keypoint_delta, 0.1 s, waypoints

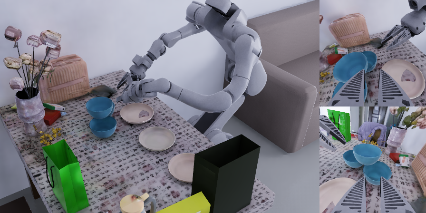R -219 1140 1849, -64 51 -57, -72 -16 68, 39. L -200 1102 1671, -45 62 64, 88 18 43, 40. Camera 1288, 0 56 83, 100 0 0

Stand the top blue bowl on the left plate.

R486489523499494495497504508 L464492516512495507502495508
